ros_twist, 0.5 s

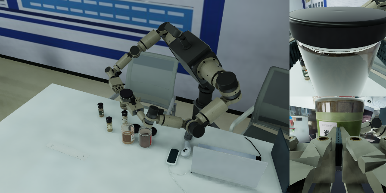R 516 -11 198, -6 99 -12, -100 -6 -1, 0. L 510 55 228, 12 -99 0, -99 -12 0, 76. Camera 927 1531 1276, -29 -77 -56, -94 35 0

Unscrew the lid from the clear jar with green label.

right_twist: {linear: {x: 0.002, y: -0.024, z: 0.043}, angular: {x: 0.00, y: 0.00, z: 0.00}}
right_gripper: {position: 0.000}
left_twist: {linear: {x: 0.000, y: 0.000, z: 0.000}, angular: {x: 0.00, y: 0.00, z: 0.00}}
left_gripper: {position: 0.070}
